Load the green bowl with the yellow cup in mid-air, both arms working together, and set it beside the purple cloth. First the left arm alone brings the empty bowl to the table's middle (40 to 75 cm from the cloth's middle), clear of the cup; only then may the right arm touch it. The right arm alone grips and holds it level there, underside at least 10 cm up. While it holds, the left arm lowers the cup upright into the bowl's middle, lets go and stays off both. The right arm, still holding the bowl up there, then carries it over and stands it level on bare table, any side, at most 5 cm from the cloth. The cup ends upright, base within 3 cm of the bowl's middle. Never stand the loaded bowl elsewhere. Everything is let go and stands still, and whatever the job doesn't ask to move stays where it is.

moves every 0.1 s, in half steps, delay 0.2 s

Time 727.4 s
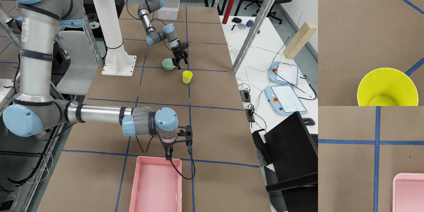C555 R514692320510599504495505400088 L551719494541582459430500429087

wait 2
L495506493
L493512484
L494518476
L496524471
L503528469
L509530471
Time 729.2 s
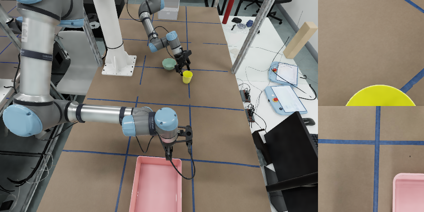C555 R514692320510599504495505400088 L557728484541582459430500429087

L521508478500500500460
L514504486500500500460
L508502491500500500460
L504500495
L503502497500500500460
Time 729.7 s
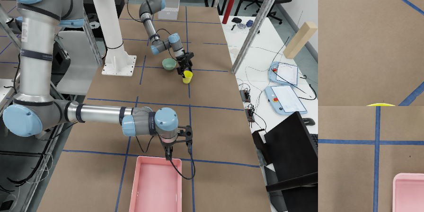C555 R514692320510599504495505400088 L560729481541582459430500429082

L501500498500500500460
L500500500500500500460
hold
hold
hold
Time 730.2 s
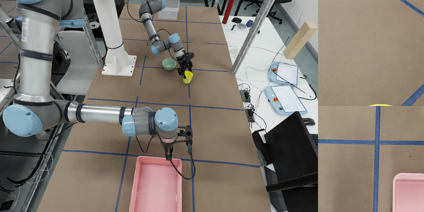C555 R514692320510599504495505400088 L560729480541582459430500429078

hold
L500490500
L499482502
L499472504
L499464504
L496462507
L495460509
L493460512
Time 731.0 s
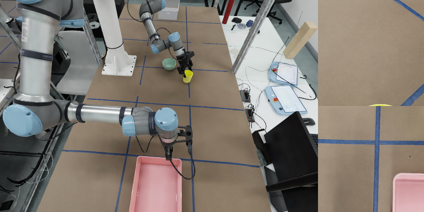C555 R514692320510599504495505400088 L560726481541582459430500429078

L493460515
L491460516
L490460518
L491470514
L495480509
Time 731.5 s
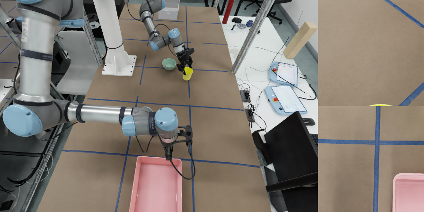C555 R514692320510599504495505400088 L559720482541582459430500429078

L498488506
L499496504
hold
hold
hold
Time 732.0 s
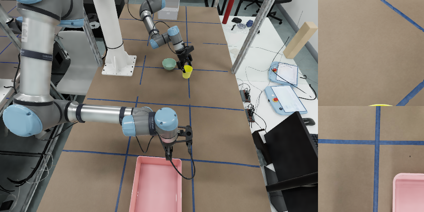C555 R514692320510599504495505400088 L558717483541582459430500429078

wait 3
L499498502
L491494511
L478488526500502500490
L461480543500506500490
L443472562500508500490
L423462582502510501490
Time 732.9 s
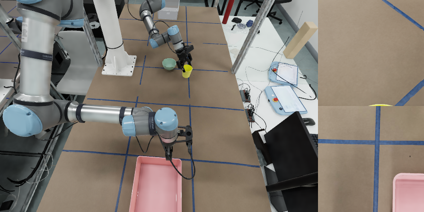C555 R514692320510599504495505400088 L557716485541582459430500429078

L408450600502512501490
L397436617502512501490
L387422632499512502490
L379410644499514502490
L376398651499514502490
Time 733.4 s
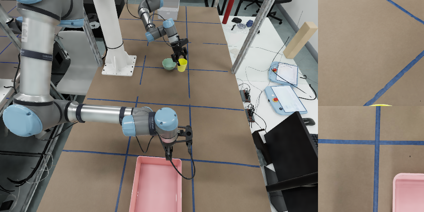C555 R514692320510599504495505400088 L547710498539582458426500433078

L375390656500514500490
L376384654500514500490
L383382649500512500490
L393386637500512500490
L406396622500510500490
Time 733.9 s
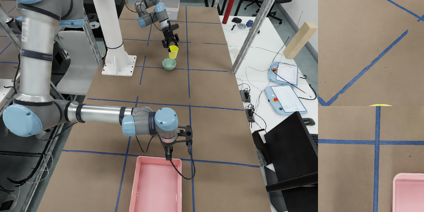C555 R514692320510599504495505400088 L529695520536582455422500438078

L422412599500508500490
L441434573500506500490
L461458546
L477476525
L487488513
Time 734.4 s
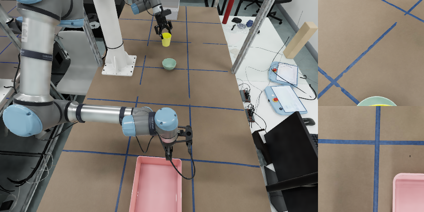C555 R514692320510599504495505400088 L516681538534582454419500442078

L493494505
L496498502
hold
hold
hold
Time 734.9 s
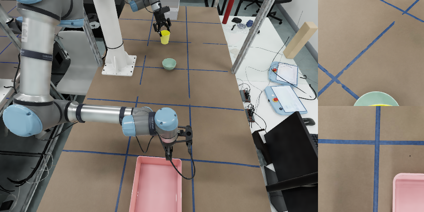C555 R514692320510599504495505400088 L515678540533582453418500442078

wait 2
R511502509498496499500
R537510534496488499500
R578524578490474497500
R626542639487458494500
R665564714482442490500
R637556688486450491500
R650574757489440485500
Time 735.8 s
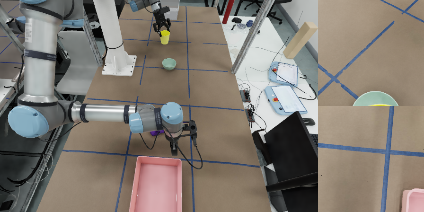C555 R522695328511599502505501400088 L514679540533582453418500442078

R607558702493456489500
R616576782497444485500
R582560726500458487500
R582580822507446482500
R557562756506458487500
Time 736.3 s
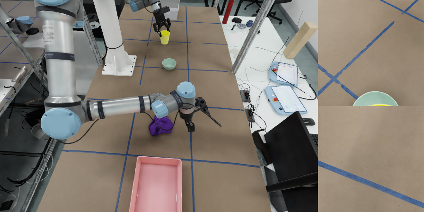C555 R544705366517598500534494406088 L514679540533582453418500442078

R537548695506468490500
R523560780512460486500
R512546722510468488500
R492562840521456484500
R486548775517464489500
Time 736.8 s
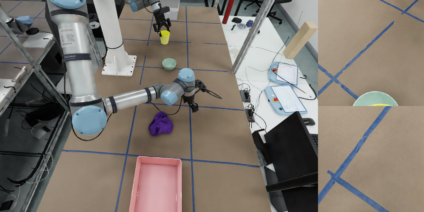C555 R551714403523597508553494415088 L514679540533582453418500442078

R485536711515474492500
R454538782522466490500
R460528719518474491500
R421530812529466490500
R431522747525474492500
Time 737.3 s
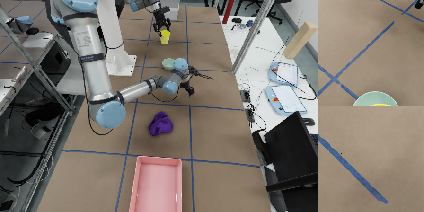C555 R549720438526594520565497424088 L514678540533582453418500442078

R396518802532470493500
R414510728525478495500
R391504751529476496500
R415500685523484498500
R407496686525484498500
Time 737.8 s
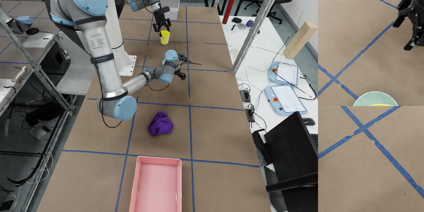C555 R538724479526589536576504435088 L514678540533582453418500442078

R420494652521488500500
R440494612516490500500
R461496572510494501500
R478498539506496500500
R489500519
